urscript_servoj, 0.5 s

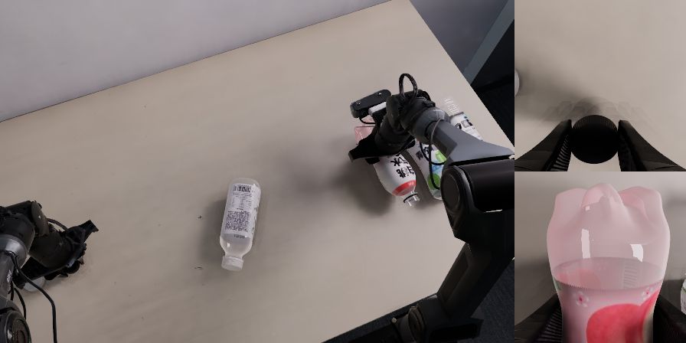R joints -14 109 -64 -6 42 -10, 351 -397 45, 13 -10 -99, 2 -100 10, 53. L joints -6 118 -71 -2 52 -25, 355 270 27, -4 0 -100, 36 -93 -1, 30. Camera 1 18 945, 40 -16 -90, -36 -93 0
servoj([-0.2445, 1.8963, -1.1100, -0.1020, 0.7299, -0.1753]) # right
rq_move(118) # right
servoj([-0.0983, 2.0622, -1.2354, -0.0365, 0.9115, -0.4290]) # left
rq_move(178) # left

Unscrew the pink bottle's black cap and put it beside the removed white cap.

servoj([-0.2491, 1.9127, -1.0908, -0.1138, 0.6862, -0.1578]) # right
rq_move(220) # right
servoj([-0.1016, 2.0834, -1.2262, -0.0304, 0.8673, -0.4227]) # left
rq_move(255) # left
